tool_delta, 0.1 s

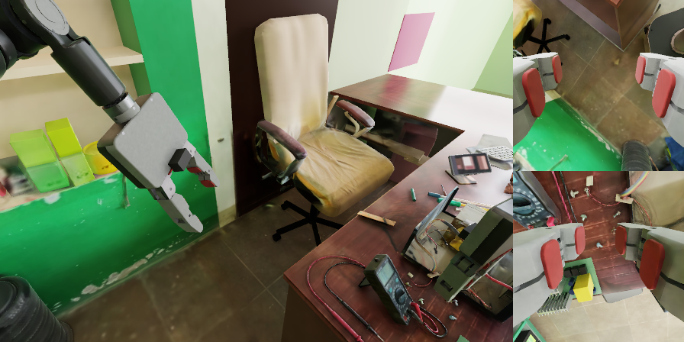R 448 537 303, -1 100 2, 92 0 39, 48. L -125 401 429, 33 93 18, -24 27 -93, 106. Base. Camera 617, 0 58 82, 100 0 0

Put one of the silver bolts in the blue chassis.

R496498501500500484494 L500500500500500500500 B500500500
